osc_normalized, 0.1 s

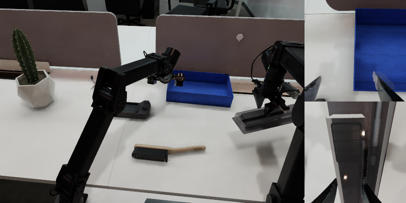R 352 -322 151, 0 -7 -100, -94 -33 2, 39. L 553 50 103, 64 -2 -77, -3 -100 0, 86. Camera -276 26 698, 75 8 -65, 11 -99 0

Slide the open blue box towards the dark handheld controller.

[-0.003, -0.015, 0.003, 0.000, 0.000, 0.000, 1.00, 0.004, -0.016, -0.007, 0.000, 0.000, 0.000, -1.00]
